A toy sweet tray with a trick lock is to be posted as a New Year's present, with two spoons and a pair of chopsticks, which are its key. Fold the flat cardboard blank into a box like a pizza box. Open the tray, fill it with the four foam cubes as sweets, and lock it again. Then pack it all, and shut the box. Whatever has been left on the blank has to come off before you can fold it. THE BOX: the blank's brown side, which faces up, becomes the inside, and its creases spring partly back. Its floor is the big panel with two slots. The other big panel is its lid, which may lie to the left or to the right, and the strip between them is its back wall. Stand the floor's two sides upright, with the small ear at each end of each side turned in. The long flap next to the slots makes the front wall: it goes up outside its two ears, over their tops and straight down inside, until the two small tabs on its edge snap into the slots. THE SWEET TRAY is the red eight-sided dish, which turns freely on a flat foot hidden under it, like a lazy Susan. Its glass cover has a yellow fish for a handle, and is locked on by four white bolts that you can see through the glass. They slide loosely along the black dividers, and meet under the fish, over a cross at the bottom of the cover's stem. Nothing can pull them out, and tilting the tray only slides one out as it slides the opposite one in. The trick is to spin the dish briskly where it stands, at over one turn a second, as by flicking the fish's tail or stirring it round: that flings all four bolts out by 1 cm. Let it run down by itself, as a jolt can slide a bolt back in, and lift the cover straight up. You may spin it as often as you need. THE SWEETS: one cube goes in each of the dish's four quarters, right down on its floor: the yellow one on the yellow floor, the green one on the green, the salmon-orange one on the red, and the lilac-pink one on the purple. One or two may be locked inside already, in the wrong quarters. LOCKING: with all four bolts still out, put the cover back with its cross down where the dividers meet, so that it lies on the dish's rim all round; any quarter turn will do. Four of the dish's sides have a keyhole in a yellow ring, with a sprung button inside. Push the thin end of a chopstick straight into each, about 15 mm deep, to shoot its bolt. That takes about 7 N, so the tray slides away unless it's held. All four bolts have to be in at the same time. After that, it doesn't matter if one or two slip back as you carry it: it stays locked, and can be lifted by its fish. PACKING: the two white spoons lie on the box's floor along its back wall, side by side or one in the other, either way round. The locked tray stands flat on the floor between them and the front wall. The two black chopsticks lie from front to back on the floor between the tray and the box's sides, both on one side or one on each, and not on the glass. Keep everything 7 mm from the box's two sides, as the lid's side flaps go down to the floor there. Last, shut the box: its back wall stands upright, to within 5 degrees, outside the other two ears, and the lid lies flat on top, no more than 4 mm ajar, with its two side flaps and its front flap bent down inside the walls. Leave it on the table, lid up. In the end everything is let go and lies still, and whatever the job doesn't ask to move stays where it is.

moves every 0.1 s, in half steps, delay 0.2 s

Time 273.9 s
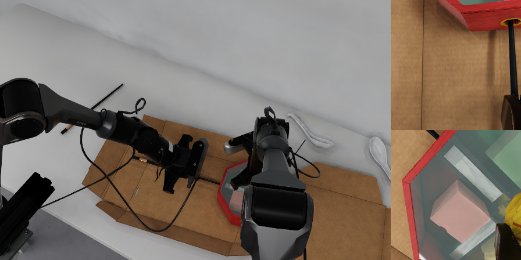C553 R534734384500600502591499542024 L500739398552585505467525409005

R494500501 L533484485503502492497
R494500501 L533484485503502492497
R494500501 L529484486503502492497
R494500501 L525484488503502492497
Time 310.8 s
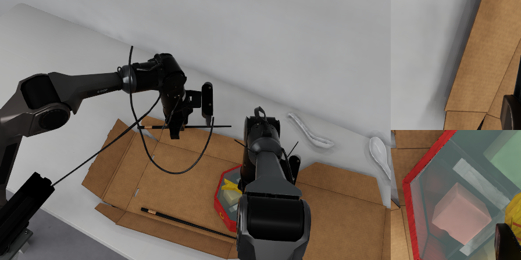C553 R531729381501600498467498406024 L491724425510599512494513401005

L566526453506532504496
L549548464501524508496
L530566476499516512496
L517572487497510512496
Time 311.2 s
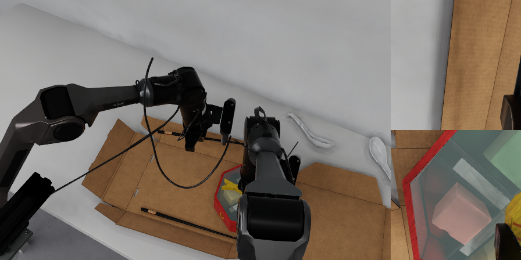C553 R531729381501600498467498406024 L503726417512598514477516404005

L511566491499506512496
L507550493499506510496
L502542494499504508496
L500538496
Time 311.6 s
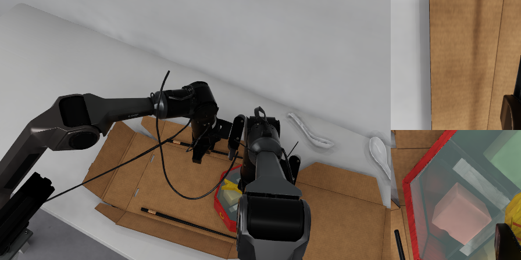C553 R531729381501600498467498406024 L507735414508599512470514406005

L498536500
L498534500
L498534500
L498536498500500504496
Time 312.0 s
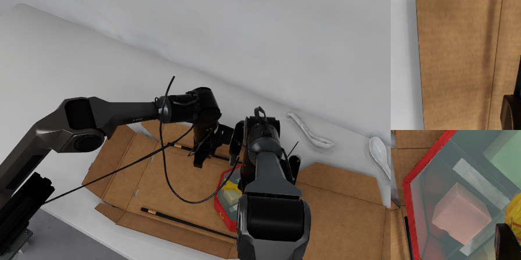C553 R531729381501600498467498406024 L507738414506599512469513406005

L496538498
L496534498
L496528498
L498522498
